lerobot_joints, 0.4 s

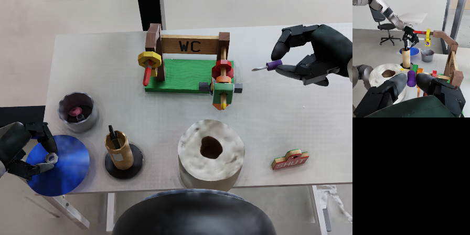R joints -67 -55 74 49 69 -9 35, 380 -144 202, -23 94 -25, 97 24 -1, 12, tips -13 77 129, -13 98 127, -50 44 61. L joints -39 83 -84 21 -32 -23 15, 265 271 65, -7 -71 -71, 100 -8 -2, 21, tips 26 72 120, 30 100 126, 53 42 46. Camera -8 5 766, 46 3 -89, 1 -100 -3
{"right_j1.pos": -67.0, "right_j2.pos": -54.9, "right_j3.pos": 74.2, "right_j4.pos": 49.4, "right_j5.pos": 68.9, "right_j6.pos": -9.0, "right_j7.pos": 34.8, "right_grip.pos": 13, "right_thumb_x.pos": -12.9, "right_thumb_y.pos": 77.3, "right_thumb_z.pos": 128.7, "right_index_x.pos": -13.1, "right_index_y.pos": 98.0, "right_index_z.pos": 126.9, "right_middle_x.pos": -50.0, "right_middle_y.pos": 43.9, "right_middle_z.pos": 61.3, "left_j1.pos": -38.8, "left_j2.pos": 82.7, "left_j3.pos": -83.8, "left_j4.pos": 20.6, "left_j5.pos": -32.5, "left_j6.pos": -23.0, "left_j7.pos": 14.6, "left_grip.pos": 22, "left_thumb_x.pos": 25.7, "left_thumb_y.pos": 71.9, "left_thumb_z.pos": 120.5, "left_index_x.pos": 29.6, "left_index_y.pos": 99.9, "left_index_z.pos": 125.8, "left_middle_x.pos": 52.8, "left_middle_y.pos": 41.5, "left_middle_z.pos": 46.1}

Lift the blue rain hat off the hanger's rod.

{"right_j1.pos": -67.0, "right_j2.pos": -54.9, "right_j3.pos": 74.2, "right_j4.pos": 49.4, "right_j5.pos": 68.9, "right_j6.pos": -9.0, "right_j7.pos": 34.8, "right_grip.pos": 0, "right_thumb_x.pos": -12.9, "right_thumb_y.pos": 77.3, "right_thumb_z.pos": 128.7, "right_index_x.pos": -13.2, "right_index_y.pos": 98.2, "right_index_z.pos": 127.0, "right_middle_x.pos": -50.0, "right_middle_y.pos": 43.9, "right_middle_z.pos": 61.2, "left_j1.pos": -34.2, "left_j2.pos": 77.4, "left_j3.pos": -79.2, "left_j4.pos": 25.3, "left_j5.pos": -30.7, "left_j6.pos": -20.3, "left_j7.pos": 16.4, "left_grip.pos": 0, "left_thumb_x.pos": 25.7, "left_thumb_y.pos": 71.8, "left_thumb_z.pos": 120.5, "left_index_x.pos": 29.7, "left_index_y.pos": 100.1, "left_index_z.pos": 125.9, "left_middle_x.pos": 52.8, "left_middle_y.pos": 41.5, "left_middle_z.pos": 46.1}
